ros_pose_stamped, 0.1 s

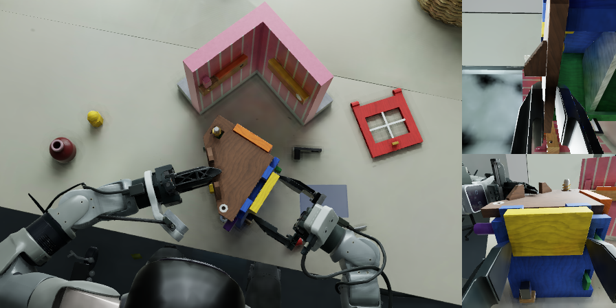R 224 -65 119, 37 93 2, 93 -37 -2, 71. L 240 27 146, 45 -89 -1, 0 1 -100, 10. Camera 77 -32 936, 25 5 -97, 20 -98 0
right_pose: {position: {x: 0.2241, y: -0.0647, z: 0.1188}, orientation: {x: -0.583, y: -0.389, z: -0.587, w: 0.405}}
right_gripper: {position: 0.0714}
left_pose: {position: {x: 0.2397, y: 0.0268, z: 0.1456}, orientation: {x: -0.164, y: 0.690, z: -0.686, w: 0.162}}
left_gripper: {position: 0.0099}

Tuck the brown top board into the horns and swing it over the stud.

right_pose: {position: {x: 0.2241, y: -0.0647, z: 0.1188}, orientation: {x: -0.584, y: -0.389, z: -0.587, w: 0.405}}
right_gripper: {position: 0.0310}
left_pose: {position: {x: 0.2388, y: 0.0261, z: 0.1447}, orientation: {x: -0.164, y: 0.692, z: -0.684, w: 0.162}}
left_gripper: {position: 0.0447}
